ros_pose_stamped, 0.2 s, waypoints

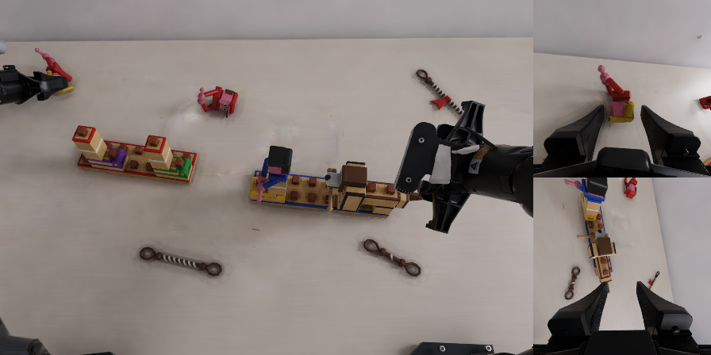R 279 -221 202, 55 16 -82, 82 -28 50, 47. L 588 451 34, 65 -49 -58, -33 -87 36, 61. Camera -4 8 698, 47 -1 -88, -2 -100 0
right_pose: {position: {x: 0.2788, y: -0.2213, z: 0.2017}, orientation: {x: 0.750, y: 0.590, z: 0.278, w: 0.113}}
right_gripper: {position: 0.0474}
left_pose: {position: {x: 0.5882, y: 0.4511, z: 0.0342}, orientation: {x: 0.885, y: -0.080, z: 0.390, w: 0.239}}
left_gripper: {position: 0.0609}

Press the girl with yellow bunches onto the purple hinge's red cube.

right_pose: {position: {x: 0.2787, y: -0.2213, z: 0.2016}, orientation: {x: 0.750, y: 0.590, z: 0.278, w: 0.113}}
right_gripper: {position: 0.0480}
left_pose: {position: {x: 0.5876, y: 0.4523, z: 0.0323}, orientation: {x: 0.887, y: -0.075, z: 0.388, w: 0.239}}
left_gripper: {position: 0.0619}
